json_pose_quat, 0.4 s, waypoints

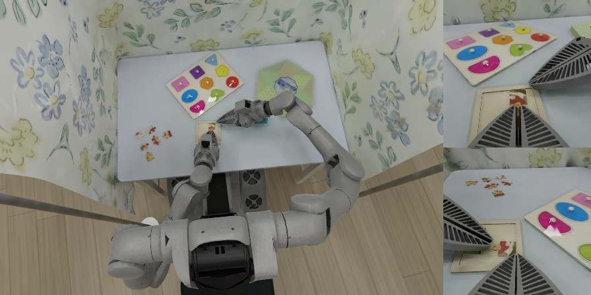R 494 -43 20, 10 78 -61, 99 -12 0, 0. L 442 3 18, 77 -16 -62, -20 -98 0, 3. Camera -11 -11 1272, 29 -2 -96, -10 -99 -1
{"right": {"position": [0.494, -0.043, 0.020], "rotation": [0.291, -0.673, -0.595, -0.329], "gripper": 0.000}, "left": {"position": [0.442, 0.003, 0.018], "rotation": [0.044, 0.895, -0.089, 0.435], "gripper": 0.003}}

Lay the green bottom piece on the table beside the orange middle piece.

{"right": {"position": [0.493, -0.045, 0.017], "rotation": [0.290, -0.676, -0.594, -0.326]}, "left": {"position": [0.442, 0.002, 0.024], "gripper": 0.000}}
